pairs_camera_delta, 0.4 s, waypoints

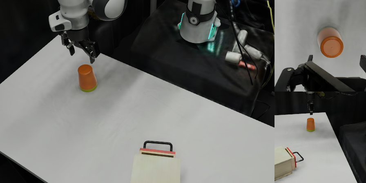R -209 -128 1092, 0 63 78, 90 35 -28, 84. Camera 933, 0 -63 -78

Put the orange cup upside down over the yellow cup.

position x=+0 y=+0 z=+1
